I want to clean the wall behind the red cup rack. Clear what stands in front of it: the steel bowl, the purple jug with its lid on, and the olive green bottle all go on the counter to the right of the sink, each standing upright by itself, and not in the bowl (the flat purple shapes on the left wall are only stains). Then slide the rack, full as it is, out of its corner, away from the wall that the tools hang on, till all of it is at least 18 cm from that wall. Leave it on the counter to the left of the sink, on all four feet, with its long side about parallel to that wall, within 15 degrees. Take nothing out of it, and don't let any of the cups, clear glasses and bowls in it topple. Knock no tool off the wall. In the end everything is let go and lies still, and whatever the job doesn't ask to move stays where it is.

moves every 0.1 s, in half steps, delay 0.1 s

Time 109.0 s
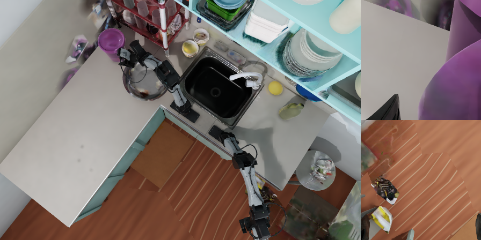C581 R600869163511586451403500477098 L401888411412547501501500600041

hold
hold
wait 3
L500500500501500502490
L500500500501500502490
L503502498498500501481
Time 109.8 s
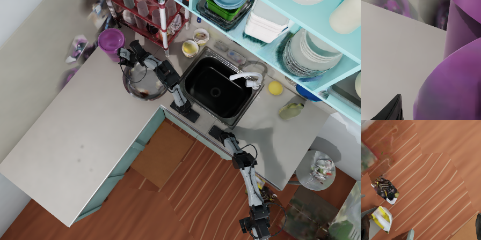C581 R600869163511586451403500477098 L400888412411546502502499600034

L503504498497500499481
L503504498497500499484
L502504496497500499488
L504504495497500499490
L503506493496500498490
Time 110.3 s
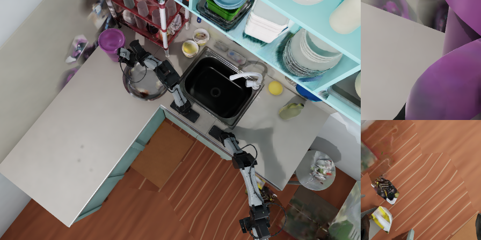C581 R600869163511586451403500477098 L400888412411546503502498600011

L503506493496500498495
L504506495496500498495
L504494495496500498495
L504482495
L502466496
L502454496
L501458497
L498462501
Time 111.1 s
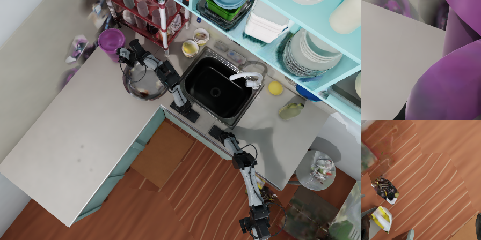C581 R600869163511586451403500477098 L401887412412548501502500600011

L497466502501500506490
L497466502501500506490
L497468499
L497468499
L497470499
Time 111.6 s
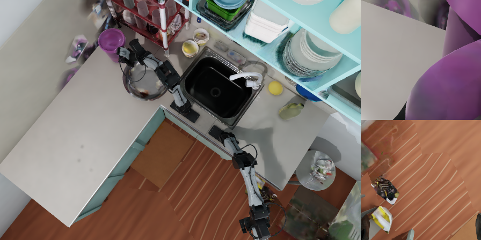C581 R600869163511586451403500477098 L401886411412548501502501600011

L497472499503500505490
L496474500506498506490
L497478502508498505490
L497480502508498505490
L497480502508498505490
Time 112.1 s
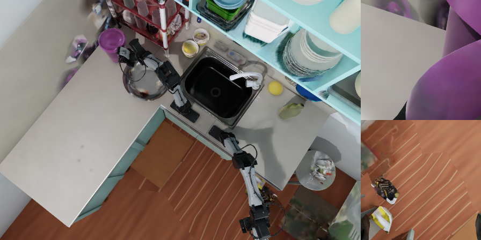C581 R600869163511586451403500477098 L401885411412548501503504600011

L497480502508498505490
L497482502508498505490
L497484502507498503490
L497486502508498502490
L498486504508498502490
L498490504507498503490
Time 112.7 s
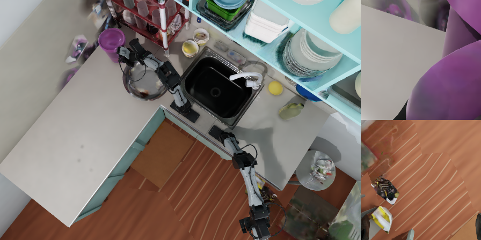C581 R600869163511586451403500477098 L401884411412548501503504600011

L498494504
L498496504
L498498501
hold
hold
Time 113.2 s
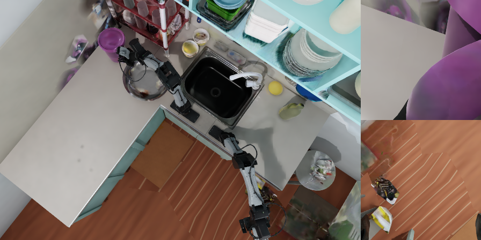C581 R600869163511586451403500477098 L401883411412547501502501600011

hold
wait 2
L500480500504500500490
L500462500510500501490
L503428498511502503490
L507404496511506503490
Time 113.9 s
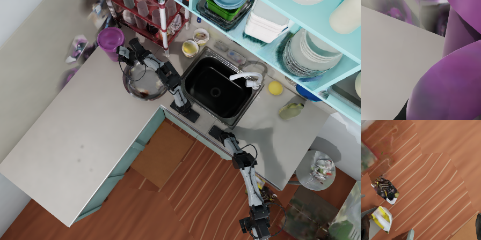C581 R600869163511586451403500477098 L401880411411546502501499600011

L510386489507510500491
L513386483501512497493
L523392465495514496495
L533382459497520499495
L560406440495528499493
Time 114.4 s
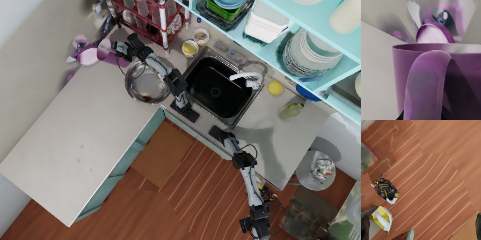C581 R600869163511586451403500477098 L404853407410544507504492600008

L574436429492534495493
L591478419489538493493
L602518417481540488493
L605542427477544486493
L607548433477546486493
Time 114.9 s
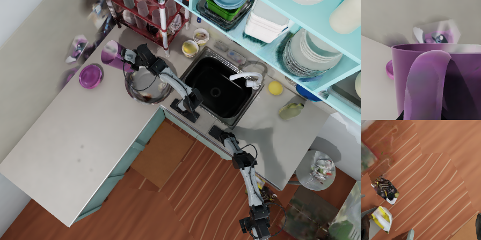C581 R600869163511586451403500477098 L421831387410538522518487598008

L611542440481548488493
L615536446484548489493
L627526470484556489493
L634520493484562489493
L641506524486572488493
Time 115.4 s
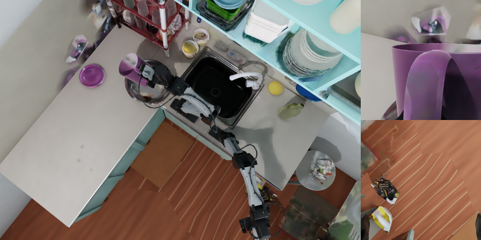C581 R600869163511586451403500477098 L448827366416539537536490593008

L646474540491578494493
L634462554493582497493
L626468561493584497493
L610486569490584495493
L601496570489584493493
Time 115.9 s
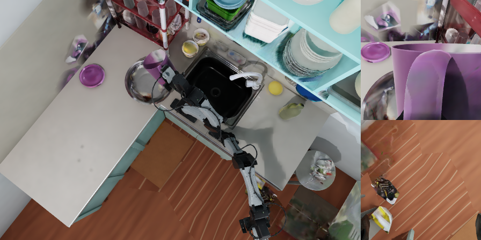C581 R600869163511586451403500477098 L477817367437539567570491571008

L590506571487582494493
L588512575487582494493
L590518574484582493493
L592522566483578492493
L589520558482572494493
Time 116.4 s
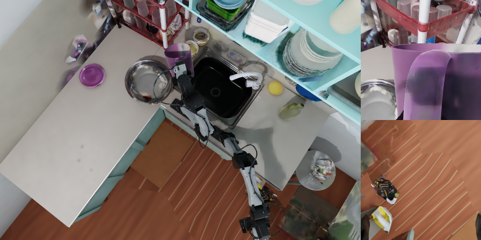C581 R600869163511586451403500477098 L497812375476537590596493528008

L589522554481566495493
L595524557482566497493
L601524558481562500493
L612526556482560501493
L623528552480560503493
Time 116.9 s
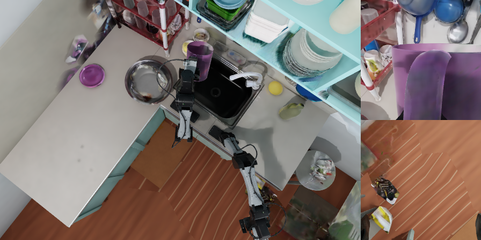C581 R600869163511586451403500477098 L517809380522537590598493479008

L632528539483558506493
L640530527484560508493
L650528504486562508493
L655528490487562510493
L658528467488564512493
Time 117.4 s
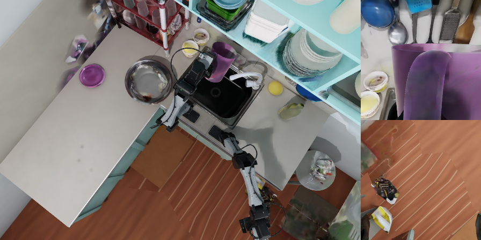C581 R600869163511586451403500477098 L543808382557538572580492441008

L658530453488564512493
L664544438491562512493
L668556426493560511493
L665588425493552516493
L664628431492544521493
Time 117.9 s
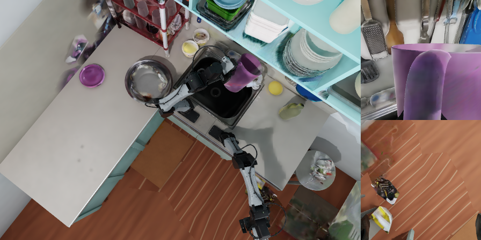C581 R600869163511586451403500477098 L573806369584535543548491413008

L659664445491530527493
L652678457493522527493
L642692465495514526493
L636698466495512526493
L624704462496510528493
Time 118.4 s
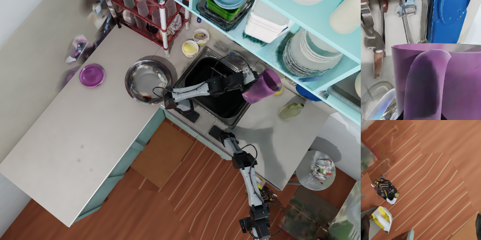C581 R600869163511586451403500477098 L604825359590535527532490406008

L614708461498510527493
L588712463498510527493
L563716469498508527493
L532716476498508527493
L512712481499506526493
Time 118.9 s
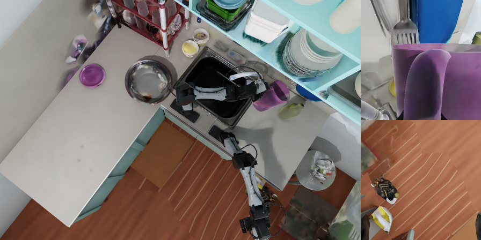C581 R600869163511586451403500477098 L624852354590536524530490405008

L497694483499508526493
L492680484501508528493
L490654483499508526493
L488634484500508523493
L482638483501508528493
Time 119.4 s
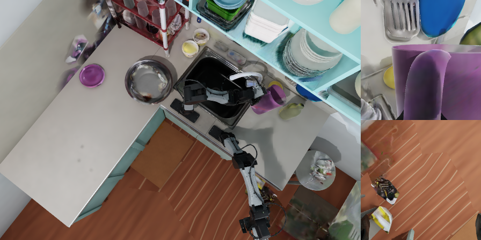C581 R600869163511586451403500477098 L627870354591534525530489405008

L480646482498508532493
L477644481499510536493
L476642480500510538493
L474642481501510539493
L474642481499510540493
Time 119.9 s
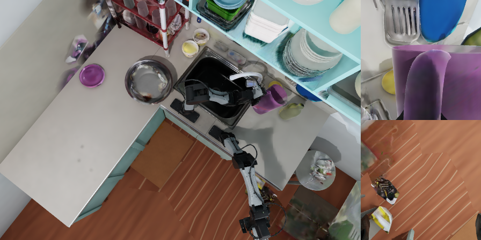C581 R600869163511586451403500477098 L628871354592530526531488406008

L473642479499510540493
L473640479499510540493
L472638482501510539493
L473632483500510538493
L475632482500510538493
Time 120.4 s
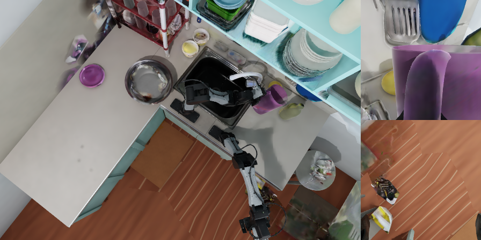C581 R600869163511586451403500477098 L628871354592529526531488406008

L476632484500510538493
L476632484498510539493
L475632482499510540493
L475630482499510540493
L475630482499510540493
L475630482499510540493
L475630482499510540493
L475630482498510539493
L475630482498510539493
L500500500500500500493
hold
L499510498
L499510498
L491514494
L482520490501504502493
L470526485503504501493
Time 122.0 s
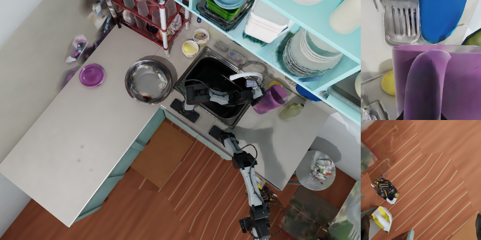C581 R600869163511586451403500477098 L627871354592528526531488406008

L460534480504506500493
L455540476505506501493
L453544477507508503493
L453550477508508505493
L455554476509508504493
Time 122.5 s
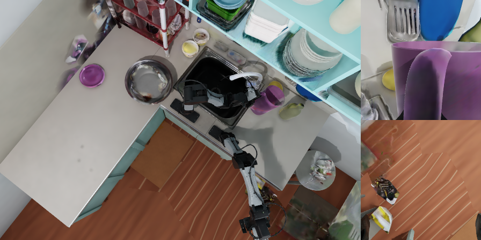C581 R600869163511586451403500477098 L621873352594521526529487405008

L455558476510508505493
L455566476510510508493
L458572477509510511493
L458578477510510513493
L463582478509508515493
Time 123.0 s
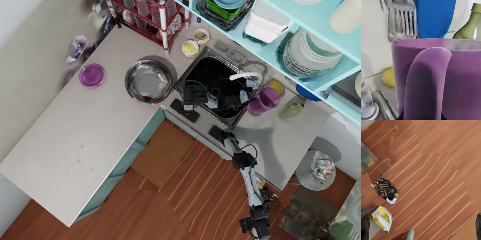C581 R600869163511586451403500477098 L613875349596512525526487404008

L469584479509508518493
L475580482506508522493
L482576485506508525493
L484574486506508525493
L484572486506508525493
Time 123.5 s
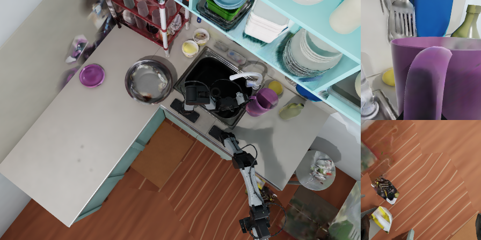C581 R600869163511586451403500477098 L610877348597507525525488404008

L486572485507508526493
L487572487507508526493
L488566488505506523493
L489562490504506521493
L489560490504506521493
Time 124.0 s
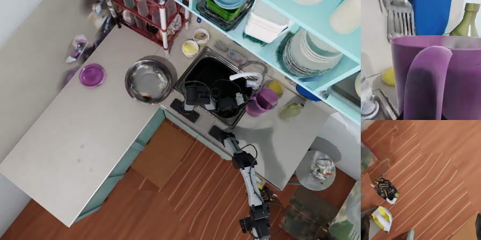C581 R600869163511586451403500477098 L610877347597507524525489404008

L490560492502506522493
L490560492502506522493
L490558492502506522493
L490558492502506522493
L490556492501506521493
L490556492501504521493
L491556494501504521493
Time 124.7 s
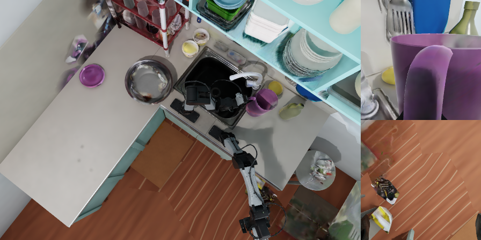C581 R600869163511586451403500477098 L610878347597508524524490404008

L491556494503504520493
L491556494503504520493
L491556494501504521493
L490556495501504521493
L490556495503504520493
L491554494501504521493
L490556495501504521493
L491554494503504520493
L491554494503504520493
L491554494501504521493
L490554495501504521493
L490554495501504521493
L491554494503504520493
L491554494503504520493
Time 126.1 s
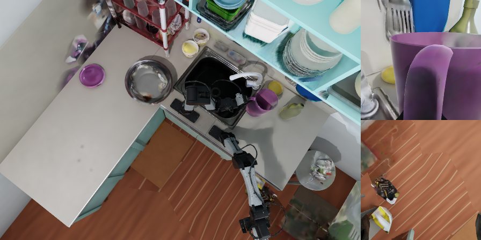C581 R600869163511586451403500477098 L610878347597508524524490404008

L500500500500500500493
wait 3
L501494497500500500493
L502482496501502497493
L519480489503506493493
L536480483504510488493
L553488475506516487493
L562490471505518485493
L561492470505520485493
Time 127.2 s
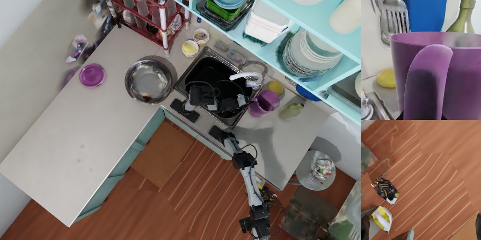C581 R600869163511586451403500477098 L614879345598505521522491403008

L560496468503520486493
L547502474503518489493
L538506477501516490493
L526512482500512493493
L521516485500510496493
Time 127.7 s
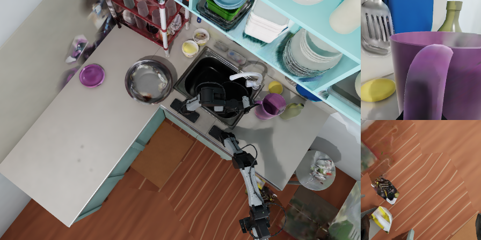C581 R600869163511586451403500477098 L622881342599498514514492401008

L513512487500510500493
L510510489500508500493
L508504490500508500493
L508506490498508501493
L508504490498508501493
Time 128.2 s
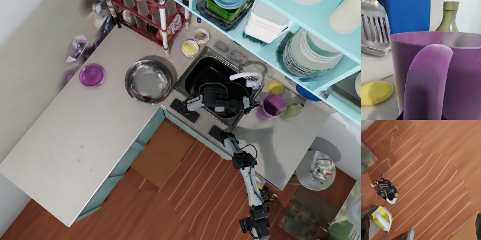C581 R600869163511586451403500477098 L623882341599496513513493401008

L508504490498508501493
L508504490498506501493
L506504494
L502504496
L501504497
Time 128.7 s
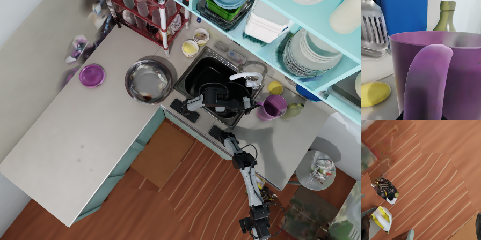C581 R600869163511586451403500477098 L624882341599496511511493401008

hold
hold
hold
L500502500498502501523
L500502500498502501523
L499490503500498496516
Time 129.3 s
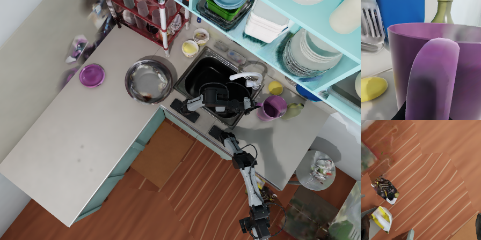C581 R600869163511586451403500477098 L624886339600502508508492401021

L499460510502492485500
L498462513503492486500
L498474513502492492500
L480478510504494502500
L461476505505494511500
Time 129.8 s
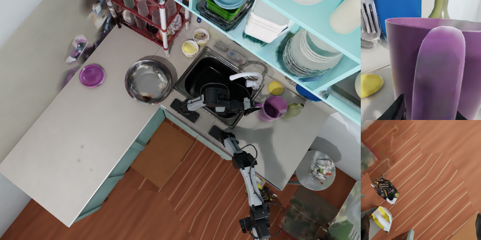C581 R600869163511586451403500477098 L624886339600501507507491401029

L432470499509496523500
L412466495509498527500
L404444500515500528500
L405424509518500526500
L415388521522502517500
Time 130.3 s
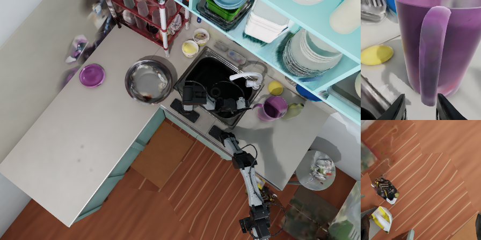C581 R600869163511586451403500477098 L607885339595529508509497400029

L426368533523504512500
L441348538526504508500
L444338534526508508500
L436352548529504513540
L430366566531500516540
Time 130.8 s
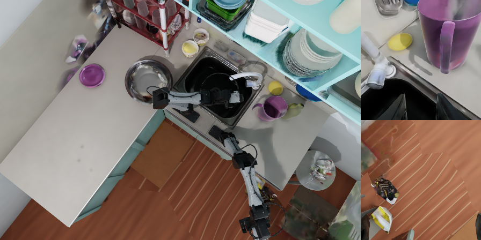C581 R600869163511586451403500477098 L588865346587548513509511401040

L420394591534490517520
L413418607536484520500
L400448612536478525500
L392464615534474529500
L378474603531470532500
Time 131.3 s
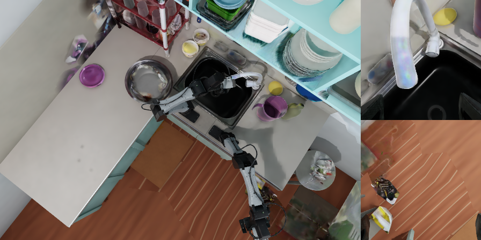C581 R600869163511586451403500477098 L567852368570561537523529407070

L366476591529470536500
L355476570524468539500
L346476554520468544500
L340482530515466547500
L337488513507462550500
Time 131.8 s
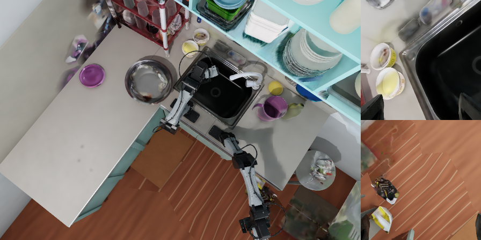C581 R600869163511586451403500477098 L535852385535572560541546421070

L338506484500460549500
L339518470496456547500
L351542443489454544500
L363570424479454539500
L385588404472452531500
